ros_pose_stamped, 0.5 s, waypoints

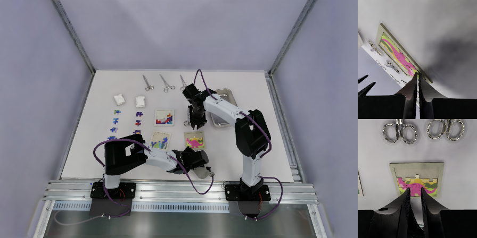R 305 -73 73, 18 7 -98, 6 -100 -6, 14. L 205 -49 14, 59 -33 -74, -50 57 -65, 0. Camera -176 0 942, 52 1 -86, 2 -100 0
right_pose: {position: {x: 0.3048, y: -0.0727, z: 0.0729}, orientation: {x: -0.995, y: -0.027, z: -0.092, w: 0.033}}
right_gripper: {position: 0.0145}
left_pose: {position: {x: 0.2050, y: -0.0488, z: 0.0143}, orientation: {x: -0.363, y: 0.859, z: -0.285, w: 0.220}}
left_gripper: {position: 0.0000}

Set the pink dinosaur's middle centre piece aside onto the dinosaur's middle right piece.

right_pose: {position: {x: 0.2939, y: -0.0700, z: 0.0346}, orientation: {x: -0.998, y: -0.047, z: -0.050, w: 0.013}}
right_gripper: {position: 0.0141}
left_pose: {position: {x: 0.2019, y: -0.0459, z: 0.0087}, orientation: {x: -0.361, y: 0.865, z: -0.276, w: 0.213}}
